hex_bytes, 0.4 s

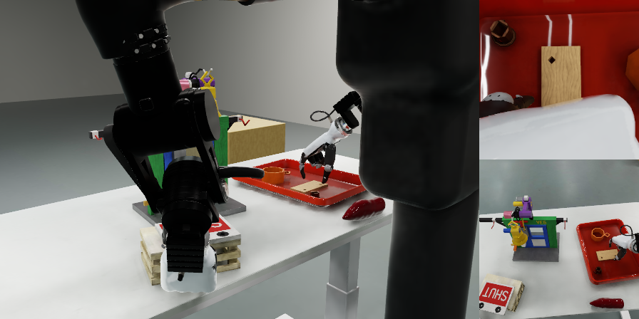R 208 365 1175, -26 93 -25, -67 1 75, 62, tips -28 94 193, -34 180 213, -42 112 160, -63 117 152, -84 123 145. L -113 317 655, -40 0 92, 0 100 0, 8, tips 23 126 188, 24 171 197, 32 129 148, 54 134 141, 75 138 136. Camera 391, 0 25 97, 100 0 0

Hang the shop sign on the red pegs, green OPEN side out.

A9677D75082EC15AA04A280080080080080080080080080080080080080080080094D4F49648E9951731FFF800800800800800800800800800800800800800800800
